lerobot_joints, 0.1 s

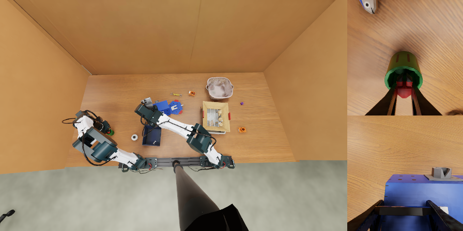R joints 59 127 106 -32 27 32, 358 192 129, 67 21 -71, 31 -95 0, 51. L joints 49 108 76 -59 0 12, 217 500 57, -3 -3 -100, 61 -80 1, 17. Camera 19 35 896, 35 -1 -94, -2 -100 0
{"right_j1.pos": 59.3, "right_j2.pos": 126.9, "right_j3.pos": 105.6, "right_j4.pos": -32.2, "right_j5.pos": 26.8, "right_j6.pos": 31.8, "right_grip.pos": 55, "left_j1.pos": 48.7, "left_j2.pos": 107.8, "left_j3.pos": 75.7, "left_j4.pos": -59.4, "left_j5.pos": -0.2, "left_j6.pos": 12.0, "left_grip.pos": 18}

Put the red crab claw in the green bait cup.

{"right_j1.pos": 59.3, "right_j2.pos": 126.9, "right_j3.pos": 105.6, "right_j4.pos": -32.2, "right_j5.pos": 26.8, "right_j6.pos": 31.8, "right_grip.pos": 17, "left_j1.pos": 48.7, "left_j2.pos": 107.8, "left_j3.pos": 75.7, "left_j4.pos": -59.4, "left_j5.pos": -0.2, "left_j6.pos": 12.0, "left_grip.pos": 0}
